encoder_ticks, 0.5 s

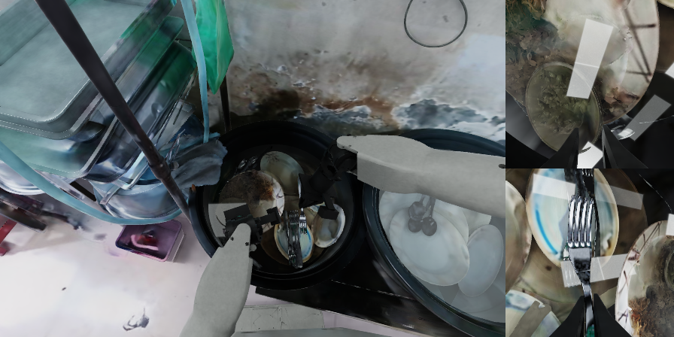R joints -58 -49 92 99 25 40 51, 433 -99 814, -27 36 -89, 3 93 36, 8. L joints -17 4 -22 -118 -98 38 79, 386 85 796, 37 6 -93, -88 -28 -37, 19. Torso joints -262. Base. Head -3 60. Camera 166 58 1507, 49 -2 -87, -3 -100 0
1385,1490,3100,3176,2335,2507,2634,8,1849,2090,1801,709,933,2475,2943,19,-262,0,0,2048,2014,2731

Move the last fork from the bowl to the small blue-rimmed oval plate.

1441,1470,3093,3246,2393,2435,2633,1,1849,2117,1812,616,914,2383,3042,20,-262,0,0,2048,2015,2732
